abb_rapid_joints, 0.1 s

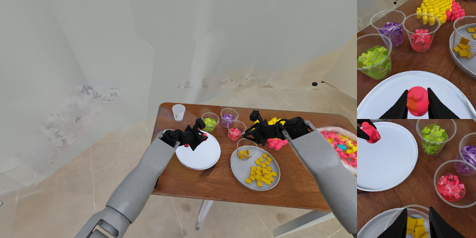R joints -12 -36 14 88 -2 -35 54, 631 -268 163, 43 54 -72, 78 -63 -1, 25. L joints 22 13 -34 -73 5 17 38, 653 -81 120, 39 -80 -46, -90 -44 0, 22. Torso joints -205. Base. Camera 157 58 819, 66 -2 -75, -2 -100 0
T_ROB_R: MoveAbsJ [-12.4,-36.0,13.8,88.0,-1.9,-35.3,53.8], vmax, fine, tool0;
T_ROB_R: g_MoveTo 24.8;
T_ROB_L: MoveAbsJ [21.8,12.6,-34.0,-73.0,4.8,17.0,38.5], vmax, fine, tool0;
T_ROB_L: g_MoveTo 22.2;
Set_torso [-205.0];
Set_base [0.0,0.0,0.0];

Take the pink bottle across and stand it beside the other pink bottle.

T_ROB_R: MoveAbsJ [-11.6,-36.7,12.1,87.2,-2.9,-34.3,53.8], vmax, fine, tool0;
T_ROB_R: g_MoveTo 25.9;
T_ROB_L: MoveAbsJ [20.2,12.3,-32.2,-74.4,4.8,18.5,34.2], vmax, fine, tool0;
T_ROB_L: g_MoveTo 18.2;
